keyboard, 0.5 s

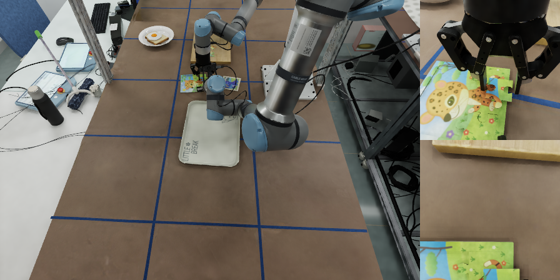R -46 965 1128, 0 100 1, 100 0 7, 48. L -29 965 1041, -16 72 68, 98 1 22, 0. Camera 984, -1 81 59, 100 1 0

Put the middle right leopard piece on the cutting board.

R> d1 r1
